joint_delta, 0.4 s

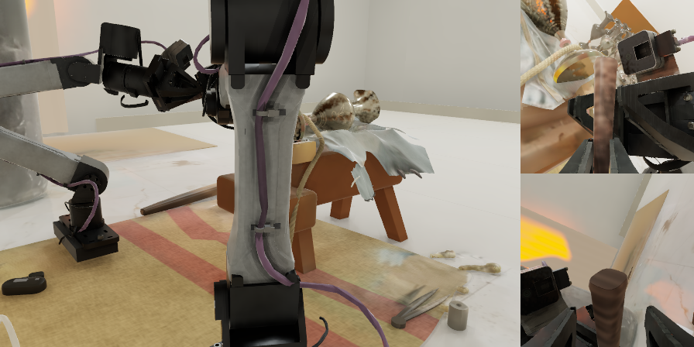R joints 60 82 49 35 -7 65, 212 109 344, 39 92 3, 41 -14 -90, 40. L joints -22 27 35 -18 30 -38, 185 134 337, 60 -79 -14, -53 -52 67, 9. Camera -232 -592 388, 60 76 -25, 79 -62 0

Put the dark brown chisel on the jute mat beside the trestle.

R500500501501500500460 L500500500500500500491
